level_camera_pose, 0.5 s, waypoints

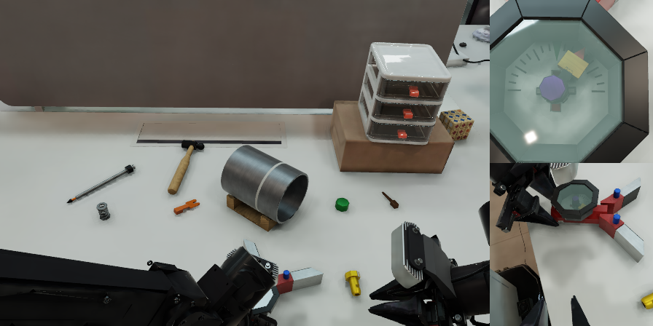R 177 475 288, -77 60 22, 28 0 96, 18. L -5 586 316, 23 87 45, 89 1 -46, 49. Camera 606, 0 63 77, 100 0 0
R544619322423560522528500596018 L499647329523587545589501454049

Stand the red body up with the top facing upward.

L500648329523587544588500453044
